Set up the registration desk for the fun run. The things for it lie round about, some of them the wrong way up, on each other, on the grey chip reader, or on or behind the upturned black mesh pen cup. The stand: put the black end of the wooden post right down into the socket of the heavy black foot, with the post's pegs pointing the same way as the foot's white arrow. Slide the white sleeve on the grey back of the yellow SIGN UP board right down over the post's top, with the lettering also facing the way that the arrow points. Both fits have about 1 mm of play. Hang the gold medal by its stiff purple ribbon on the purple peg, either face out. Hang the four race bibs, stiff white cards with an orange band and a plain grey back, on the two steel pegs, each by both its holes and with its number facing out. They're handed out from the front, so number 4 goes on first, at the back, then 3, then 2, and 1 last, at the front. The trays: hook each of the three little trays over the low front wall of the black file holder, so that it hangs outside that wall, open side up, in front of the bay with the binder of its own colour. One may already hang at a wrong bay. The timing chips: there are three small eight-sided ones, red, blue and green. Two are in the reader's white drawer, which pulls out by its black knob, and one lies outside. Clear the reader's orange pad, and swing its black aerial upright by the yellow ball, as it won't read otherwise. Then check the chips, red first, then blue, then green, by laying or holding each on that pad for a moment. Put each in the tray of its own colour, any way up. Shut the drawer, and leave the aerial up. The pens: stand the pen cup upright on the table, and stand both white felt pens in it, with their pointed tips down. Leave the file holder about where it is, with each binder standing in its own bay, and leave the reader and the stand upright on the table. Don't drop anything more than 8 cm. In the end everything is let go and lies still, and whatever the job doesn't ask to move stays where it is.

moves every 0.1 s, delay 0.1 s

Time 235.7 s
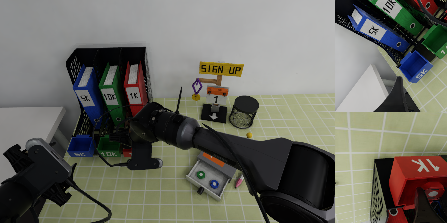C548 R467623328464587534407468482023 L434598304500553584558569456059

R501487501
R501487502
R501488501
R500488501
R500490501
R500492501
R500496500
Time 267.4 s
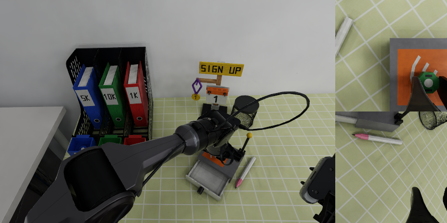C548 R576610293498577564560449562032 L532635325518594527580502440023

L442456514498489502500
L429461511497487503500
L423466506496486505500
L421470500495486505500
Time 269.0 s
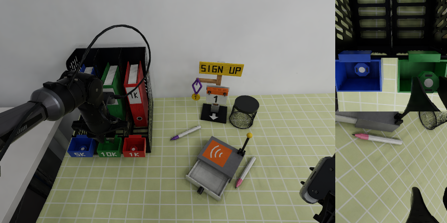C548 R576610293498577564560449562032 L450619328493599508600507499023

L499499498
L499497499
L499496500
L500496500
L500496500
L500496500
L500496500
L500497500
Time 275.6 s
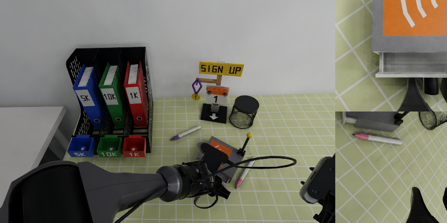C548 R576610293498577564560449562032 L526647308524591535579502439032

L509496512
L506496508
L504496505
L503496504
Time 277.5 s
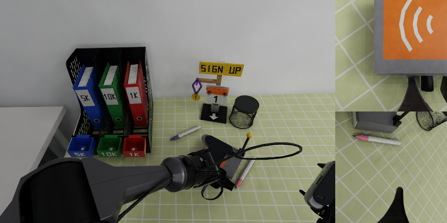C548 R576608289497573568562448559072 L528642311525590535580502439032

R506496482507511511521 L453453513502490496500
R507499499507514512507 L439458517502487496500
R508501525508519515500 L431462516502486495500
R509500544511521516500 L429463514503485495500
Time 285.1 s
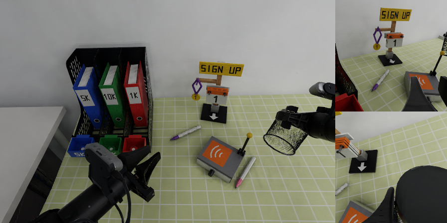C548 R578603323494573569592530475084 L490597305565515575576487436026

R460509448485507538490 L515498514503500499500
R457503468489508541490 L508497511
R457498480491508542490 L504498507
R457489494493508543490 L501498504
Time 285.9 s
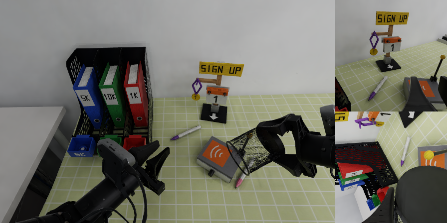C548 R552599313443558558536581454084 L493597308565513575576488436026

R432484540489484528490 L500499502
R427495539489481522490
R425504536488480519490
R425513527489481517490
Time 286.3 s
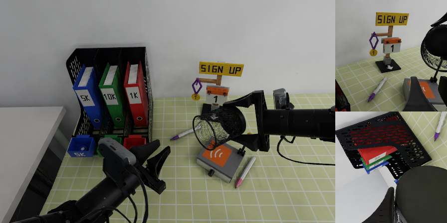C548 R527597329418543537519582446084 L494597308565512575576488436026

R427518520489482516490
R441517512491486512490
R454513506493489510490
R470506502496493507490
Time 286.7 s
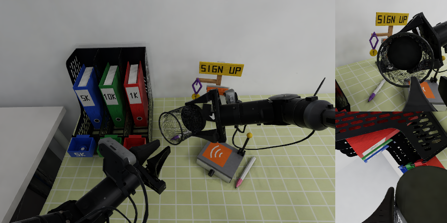C548 R508604335409536520518578440084 L494596308565512575576488436026

R479503500497495506490
R488499499499497504490
R494496498500498503490
R497495498500498503490
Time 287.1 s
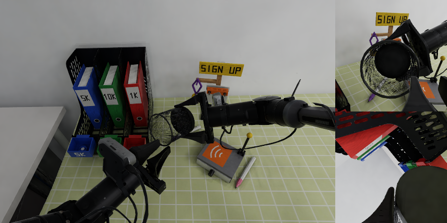C548 R502607336407533515517577438084 L494596308565512575576488436026

R497494498500498502490
R498495498
R498495497
R498496497
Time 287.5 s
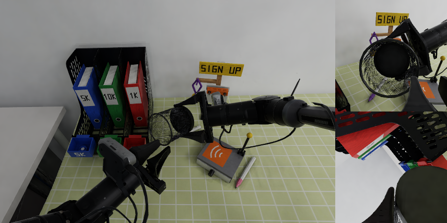C548 R502607336406532515517577439084 L494596308565512575576488436026

R499497498
R499498499
hold
hold
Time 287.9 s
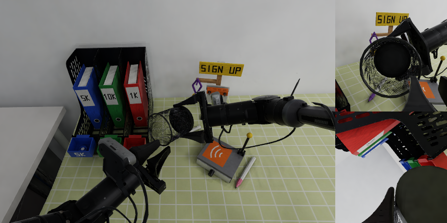C548 R502606336406531514517577439084 L494596308565512575576488436026

hold
L504500505
L508501509499499499500
L513501516498499498500
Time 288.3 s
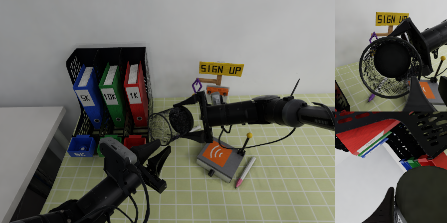C548 R502606336406531514517577438084 L495597310565512575576488436026

L517501521497499497500
L516501520497498497500
L513501517497498497500
L508501512498499498500
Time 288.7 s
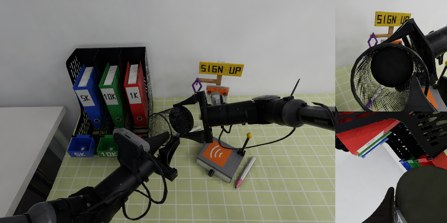C548 R502606336406531514517577438084 L501597316565513575576486437026

L505501509498499498500
L502501504
L501500502
hold
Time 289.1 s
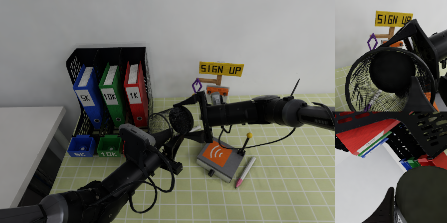C548 R502606336406531514517577438084 L502597318564513575577485437026

hold
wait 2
L499501500499500499474
L500501500499500500474
L499501500500500500488
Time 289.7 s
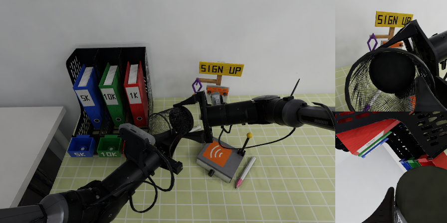C548 R501606335406531513517577438084 L502597318564513576577484438005

hold
hold
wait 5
R500500501500500500515
R500500501500500500515
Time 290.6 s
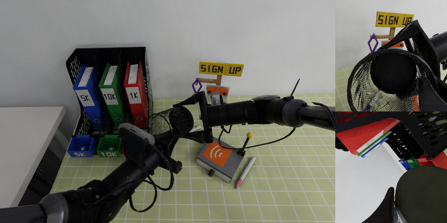C548 R501606335406531513517577438086 L502597318564513576577484438005

R500500500500500500510
L500498500
L500497500
L500498500
L500498500
L500498500
L500498500
L500498500
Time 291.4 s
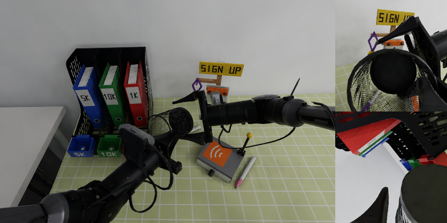C548 R501606336406531514516577439097 L502598318564513576577483438005

L500498500
hold
L501498500
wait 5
R512498499 L505503499496501503496
R524494499 L510508498493503506496
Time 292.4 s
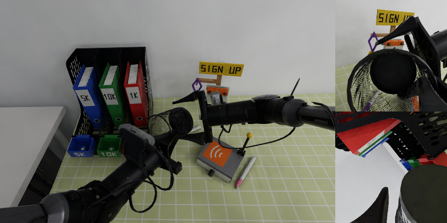C548 R501606336406531513517577438097 L502598318564514576577484438005

R534486492502500498500 L516516495487505512496
R541481486503501495500 L519522492482507518496
R539475472507503487500 L516529486477509523496
R535472462511504481500 L512535481475509527496
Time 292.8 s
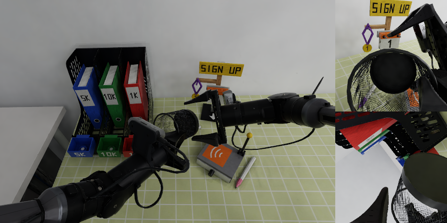C548 R511602331407535514520578440097 L506600318565529570576485436005

R540485454511506475500 L507534478475509530496
R548502451509508471500 L504528478476509530496
R557517453507511469500 L501527481476508532496
R563524457508513468500 L499531483476507535496
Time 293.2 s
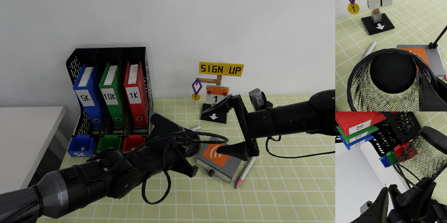C548 R523596314420555522539577449097 L509608312557563552573490433005

R568526464510516469500 L494533485476506536496
R571525468513518469500 L490532486477505536496
R571522474515519472500 L488528488481503530496
R570519479517519474500 L488524489485502525496
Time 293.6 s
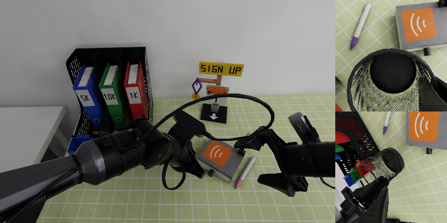C548 R544604298447576538557565451097 L509616308532589531570499429005

R556514487516516480500 L490521492490501516496
R544509494514513485500 L492520494494501510496
R530503500511509490500 L494515496497500506496
R521499502509507494500 L495511497498500504496
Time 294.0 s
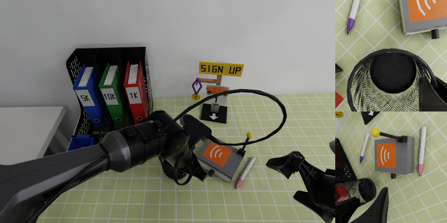C548 R561609292471577556564559451097 L508621307519596522569503427005

R513498504506505497500 L495508497498500504496
R508497505504504498500 L495508497498500504496
R505496505503503499500 L495508497498500504496
R504496505503502500500 L495508497498500503496
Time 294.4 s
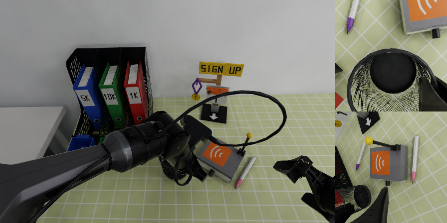C548 R564609291477576560565558451097 L507621307518596522569504427005

R502496505503501500500 L496506496498500503496
R501497505 L496505496
R501497504 L497503497
R501498503 L498502499
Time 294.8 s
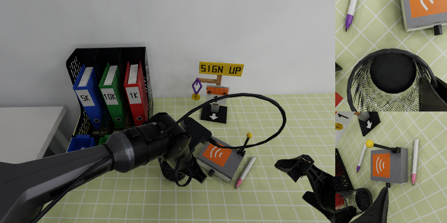C548 R565609292477575562565559452097 L507623306516596521568504427005

hold
hold
hold
hold
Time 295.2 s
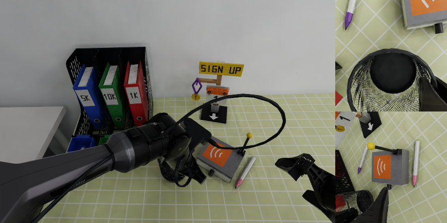C548 R565608292477575563565560452097 L506623306516597520568504427005

hold
L499503500
L499505500500498499496
L500510500
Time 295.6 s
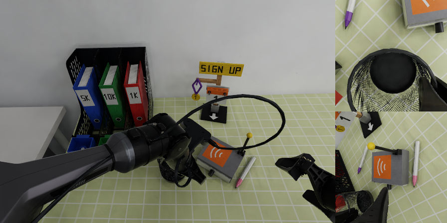C548 R565608292477575563565560452097 L506624306515597520569504427005

L502513502
L503514503
L504514503
L504511503
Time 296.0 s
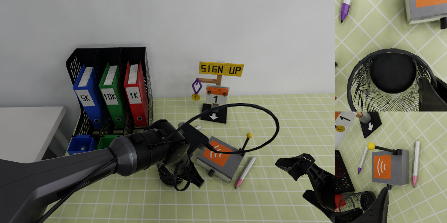C548 R565608292477575563565560452097 L505628305515597519570504428005

L504508503
L504503503
L503501502
L502501502
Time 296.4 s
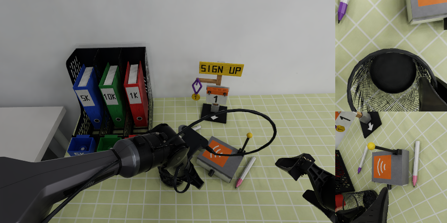C548 R565608292477575563565560452097 L506630306515597520570504428005

L502501501
L502501501
L502501501
L502501501501500499515
L502501501501500499515
L501501500500500500511
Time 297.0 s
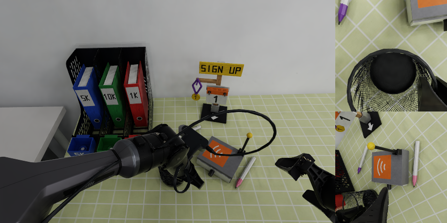C548 R565608292477575563565560452097 L506631306516597521570504428013

hold
hold
hold
hold
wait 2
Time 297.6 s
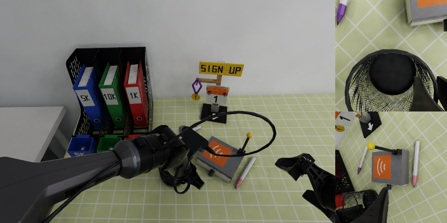C548 R565608292477575563565559452097 L506631306516597521570504428018

L501498501
hold
hold
hold
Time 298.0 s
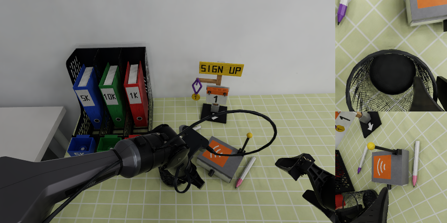C548 R565608292477575563565559452097 L506631306516597521570504428018

hold
R499493508495500499493 L498489498
R499486516491499498493 L497478495
R499479532482497498486 L487465496501498499500
R501478544475496497486 L479456498503496497500
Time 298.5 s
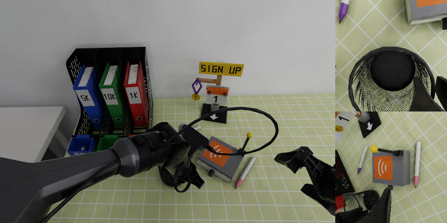C548 R565606296478579557565556449089 L505628305515597520570504428018

R502491551471494498486 L460456504505491495500
R503504552470494499486 L444460509506486493500
R502528546471494500486 L429469508507482493500
R501545540471494501486 L424475505508480493500
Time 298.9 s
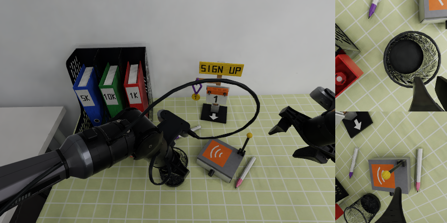C548 R566604315478593528569535437066 L493613307518595527577504436018

R499560529472495501486 L423481498510479492500
R497568521473496501486 L423484494512479492500
R496558511479497501486 L424489487514477492500
R496545505484498501486 L425494482515477493500
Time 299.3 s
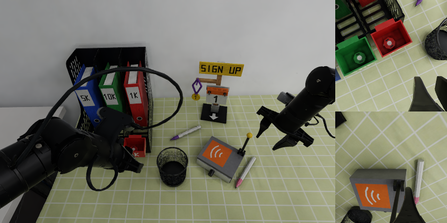C548 R566625326476597498572516432045 L467607306517590541590503457018

R496527501490498500489 L431501477515476494500
R496517500493498500495 L437506475515477495500
R497507498496499500500 L452508478513481496500
R497501497497499500500 L464509483510485497500
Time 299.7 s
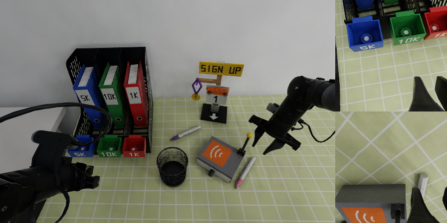C548 R566636327476596486572509431031 L444607299509581557599501483018

R497498497 L478507489508490498500
R497497497 L486505492506493499500
R498498496 L493503496504496499500
R498498496 L496501499503498499500
